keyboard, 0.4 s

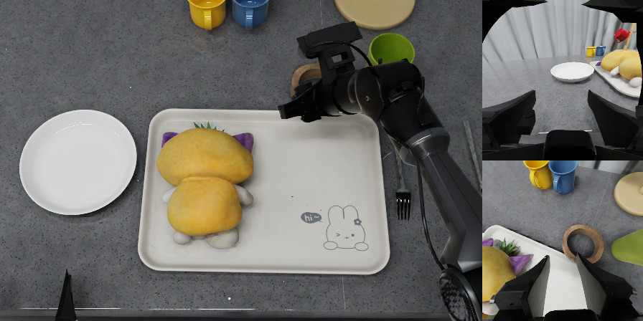R 117 765 463, -29 84 46, 91 10 40, 46. L -289 797 178, -1 19 98, 99 13 -2, 100. Camera 849, 1 91 42, 100 -1 0

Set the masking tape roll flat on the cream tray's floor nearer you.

R> d3 w3 k1 e1
